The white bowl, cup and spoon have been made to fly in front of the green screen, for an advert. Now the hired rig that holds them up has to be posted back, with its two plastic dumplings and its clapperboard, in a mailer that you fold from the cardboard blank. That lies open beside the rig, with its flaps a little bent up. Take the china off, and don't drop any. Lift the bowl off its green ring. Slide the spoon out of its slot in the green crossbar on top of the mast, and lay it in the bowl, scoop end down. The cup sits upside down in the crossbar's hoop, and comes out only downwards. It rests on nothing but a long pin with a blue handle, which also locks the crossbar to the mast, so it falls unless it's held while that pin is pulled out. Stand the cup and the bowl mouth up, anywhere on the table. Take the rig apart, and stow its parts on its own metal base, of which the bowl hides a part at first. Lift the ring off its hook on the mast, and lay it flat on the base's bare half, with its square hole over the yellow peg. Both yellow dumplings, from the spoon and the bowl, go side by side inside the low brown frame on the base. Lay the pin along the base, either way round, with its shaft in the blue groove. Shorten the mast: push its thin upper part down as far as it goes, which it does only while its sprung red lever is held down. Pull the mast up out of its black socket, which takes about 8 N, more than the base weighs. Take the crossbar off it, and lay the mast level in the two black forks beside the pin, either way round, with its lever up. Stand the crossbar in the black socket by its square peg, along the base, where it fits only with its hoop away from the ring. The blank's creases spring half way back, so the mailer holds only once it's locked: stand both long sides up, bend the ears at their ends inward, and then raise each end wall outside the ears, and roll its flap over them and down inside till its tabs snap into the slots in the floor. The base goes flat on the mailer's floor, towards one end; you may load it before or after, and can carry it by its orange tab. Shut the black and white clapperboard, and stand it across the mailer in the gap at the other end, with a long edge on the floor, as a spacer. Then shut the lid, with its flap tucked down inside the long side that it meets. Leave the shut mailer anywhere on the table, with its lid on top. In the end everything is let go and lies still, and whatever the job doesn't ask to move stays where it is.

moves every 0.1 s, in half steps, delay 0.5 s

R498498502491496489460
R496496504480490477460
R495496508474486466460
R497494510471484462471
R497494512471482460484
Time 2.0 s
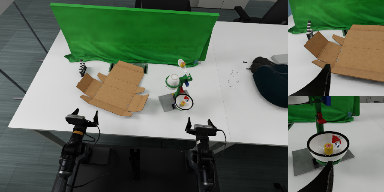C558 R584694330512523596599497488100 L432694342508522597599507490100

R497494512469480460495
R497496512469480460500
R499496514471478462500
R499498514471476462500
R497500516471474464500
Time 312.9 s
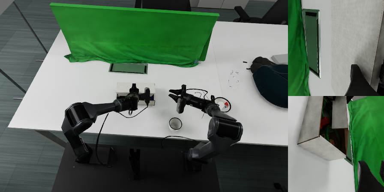C558 R547691370423532556499413549022 L495706378503572569499570428033

L499518490
L500514494
L500510496
L500506498
hold
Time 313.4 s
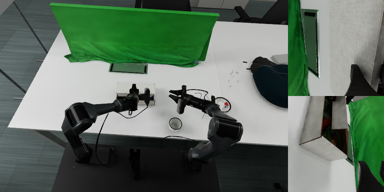C558 R547691369423532555499413549022 L495706377503572569498569428033

hold
hold
hold
L500504498488500499500
L500508496476500500500
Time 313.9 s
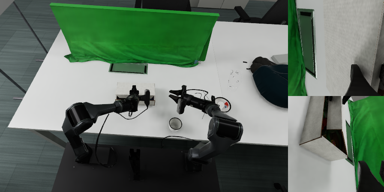C558 R547691369423532555499413549022 L495708376502573568498568427033

L502512494474502500500
L502510496478502500500
L500506500488500499500
L500502502494500500500
L500500502486500501500
L498500502474500502500
L502500500466500500500
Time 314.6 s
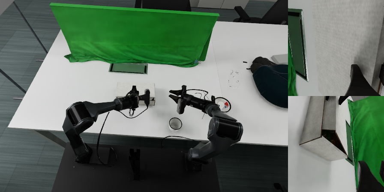C558 R547691369423532555499413549022 L495710374503581558498558419033

L500500498464500500500
L500502494476500500500
L499504490486502501500
L497508488494500502520
L497508486498500502520
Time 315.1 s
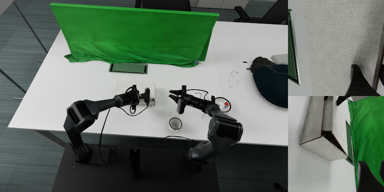C558 R547691369423532555499413549022 L496711374502588547498547412033

L497514490498500500510
L500516496
L500510498
L500512500
L500514500
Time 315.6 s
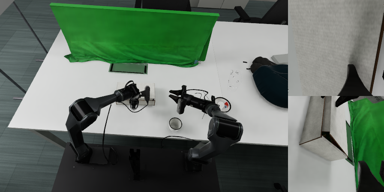C558 R547691369423532555499413549022 L495713372501593537498537407051

L500516500
L500516502
L500516502
L500516502
L500516502
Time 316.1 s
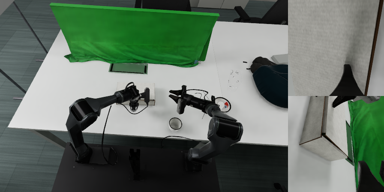C558 R547691369423532555499413549022 L495716371502593537498537407052

L498514502
L498514502
L500514502
L500514502
L498514502
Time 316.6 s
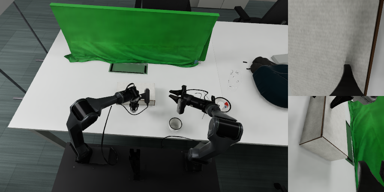C558 R547691369423532555499413549022 L495717371502593537499537407052

L498514502
L500514502
L500514502
L498514502
L498490500
L498466500
L490446499
L482426499
L462420497
L443424492
L439438492
L429448489
L427452487
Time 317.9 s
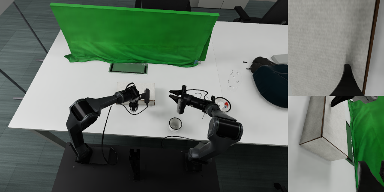C558 R547691369423532555499413549022 L494713370500594535497535406052

L429452487
L451462489
L459468491
L461470493
L462470495502500500500
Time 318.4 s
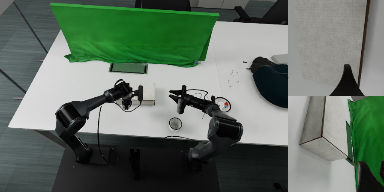C558 R547691369423532555499413549022 L483703368502593536498536407052

L466472494
L472476494
L474478496
L476478496
L478480498
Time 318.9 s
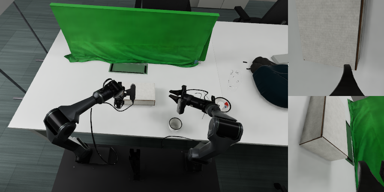C558 R547691369423532555499413549022 L474698366502593536497536407052

L478480496
L482482497
L486484497
L490486499
L492486501
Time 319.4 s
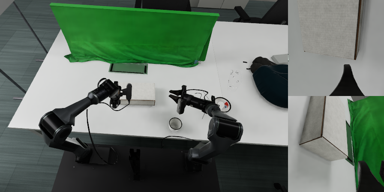C558 R547691369423532555499413549022 L470696365501593536497536407052

L494486500
L494486500
L496488500
L498492502
L498494502
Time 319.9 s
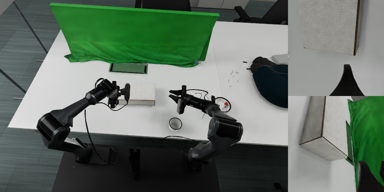C558 R547691369423532555499413549022 L469695364501593536497536407052

L500496502
hold
hold
hold
hold
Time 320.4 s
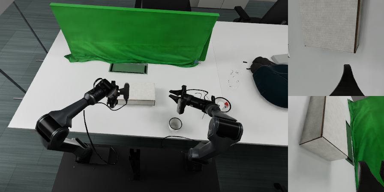C558 R547691369423532555499413549022 L468694364502593536497536407052

hold
hold
hold
hold
hold
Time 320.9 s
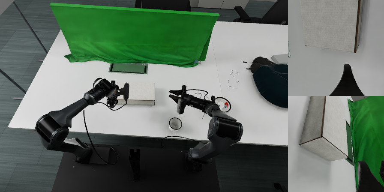C558 R547691369423532555499413549022 L468693364502593537497537407052

hold
hold
hold
hold
hold
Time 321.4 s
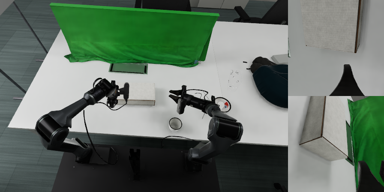C558 R547691369423532555499413549022 L468693364502593537497537407052

hold
hold
hold
hold
hold
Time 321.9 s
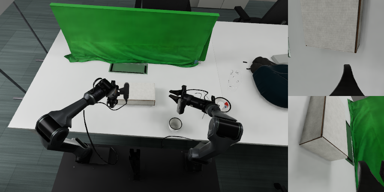C558 R547691369423532555499413549022 L468693364502593537497537407052

done
